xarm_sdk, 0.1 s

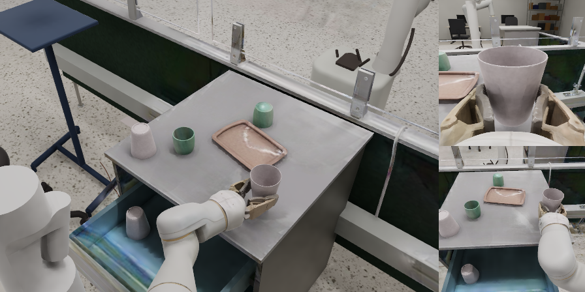R 532 -171 88, 98 -17 -10, -17 -99 1, 65. Camera -105 -574 914, 56 49 -67, 66 -75 0
arm.set_servo_cartesian([532.1, -171.3, 87.8, 176.4, -84.1, -6.1])
arm.set_gripper_position(303)

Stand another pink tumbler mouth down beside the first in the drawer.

arm.set_servo_cartesian([532.0, -171.5, 87.8, 176.5, -84.0, -6.1])
arm.set_gripper_position(129)
